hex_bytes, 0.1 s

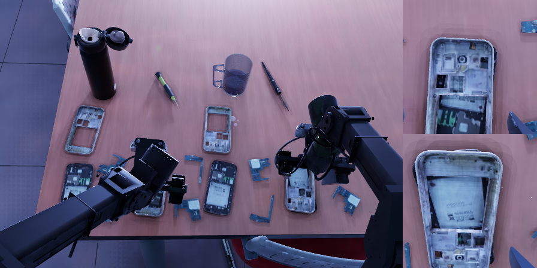R 295 816 376, 0 100 -1, 99 0 -12, 85. L -66 814 354, 3 87 49, 100 1 -8, 86. Camera 868, 5 86 51, 100 -6 0

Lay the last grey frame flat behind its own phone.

8077FF84A80080080009B7EB802848800800800047
